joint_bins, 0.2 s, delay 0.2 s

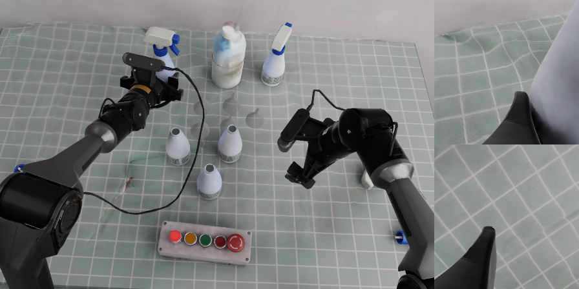R joints 10 88 -72 10 65 -47, 322 -190 156, 17 21 -96, 81 -59 1, 96. L joints -20 113 -77 -24 -6 23, 537 120 133, 85 -22 -48, -25 -97 0, 55. Camera -2 3 861, 44 -2 -90, 2 -100 3

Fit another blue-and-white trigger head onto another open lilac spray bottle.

112 133 129 128 128 108 248 129 142 107 120 137 139 113
